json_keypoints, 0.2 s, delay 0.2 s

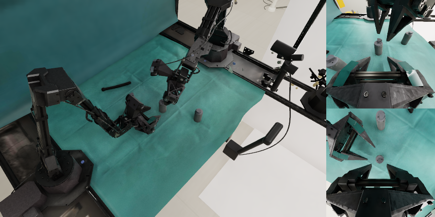R -61 -18 90, 29 22 -93, 52 -85 -4, 54. L -45 53 41, -4 -93 -36, -100 4 3, 60. Camera -445 408 775, 42 -44 -80, -73 -69 0
{"right": {"points": [-95.9, -44.5, 201.6, -80.5, 13.3, 91.3, -42.3, -49.4, 88.2]}, "left": {"points": [-39.2, 164.5, 84.6, -84.5, 54.1, 42.7, -4.8, 51.2, 40.2]}}

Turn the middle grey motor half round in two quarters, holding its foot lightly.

{"right": {"points": [-98.7, -37.6, 202.4, -78.2, 18.4, 91.8, -41.1, -46.1, 91.1]}, "left": {"points": [-38.8, 166.8, 75.8, -83.0, 56.0, 33.5, -2.7, 53.1, 33.5]}}
